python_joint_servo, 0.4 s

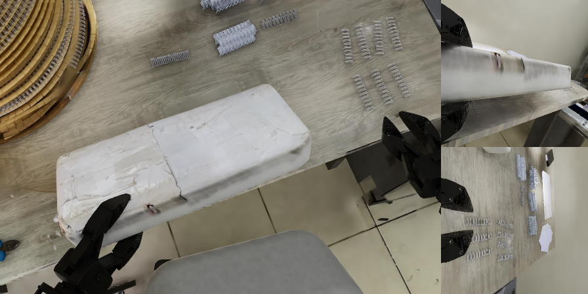R joints 23 -19 -29 -152 -24 63 24, 416 -289 89, 84 28 -47, 31 -95 0, 27. L joints 82 24 28 -154 -44 -17 -3, 247 186 109, 83 -48 -30, -41 -14 -90, 72. Camera 143 4 869, 27 4 -96, 1 -100 -4
right.servo_j([0.403, -0.329, -0.499, -2.649, -0.419, 1.101, 0.423])
right.gripper.move(0.027)
left.servo_j([1.434, 0.423, 0.496, -2.684, -0.773, -0.291, -0.051])
left.gripper.move(0.072)

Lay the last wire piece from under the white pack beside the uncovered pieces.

right.servo_j([0.403, -0.328, -0.501, -2.647, -0.417, 1.099, 0.424])
right.gripper.move(0.028)
left.servo_j([1.355, 0.333, 0.314, -2.489, -1.174, -0.375, 0.299])
left.gripper.move(0.045)
